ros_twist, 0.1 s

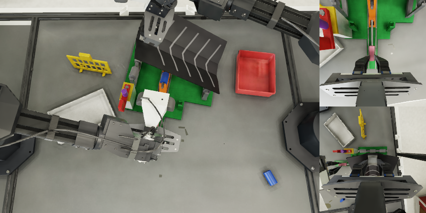R 245 25 190, 9 34 -94, 98 -21 1, 32. L 5 20 44, 34 -6 -94, -20 -98 -1, 20. Camera -146 -1 780, 30 0 -95, -1 -100 0

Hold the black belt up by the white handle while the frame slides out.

right_twist: {linear: {x: -0.003, y: 0.004, z: -0.007}, angular: {x: 0.00, y: 0.00, z: 0.00}}
right_gripper: {position: 0.000}
left_twist: {linear: {x: 0.000, y: 0.000, z: 0.000}, angular: {x: 0.00, y: 0.00, z: 0.00}}
left_gripper: {position: 0.000}
